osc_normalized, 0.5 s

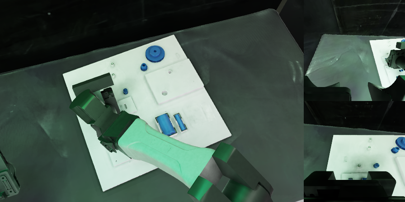R 481 24 28, 73 3 -68, 7 -100 2, 24. L 340 254 222, 76 1 -65, 1 -100 0, 73. Camera 157 -8 767, 40 -13 -91, -31 -95 0

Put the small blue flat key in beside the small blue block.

[0.008, -0.008, 0.013, 0.022, -0.006, 0.004, 0.40, 0.000, 0.000, 0.000, 0.000, 0.000, 0.000, -0.98]
